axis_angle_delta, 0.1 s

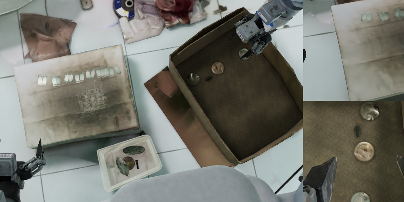R 421 -282 174, -18 43 -88, 91 40 1, 56. L 274 326 260, 81 -15 -56, -19 -98 0, 101. Camera 103 22 1440, 17 -3 -98, -19 -98 0

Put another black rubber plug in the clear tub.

right position: -2.1 3.4 -5.7; rotation: -0.95 -0.24 0.19 2.1; gripper: 5.6
left position: 0.0 0.0 0.0
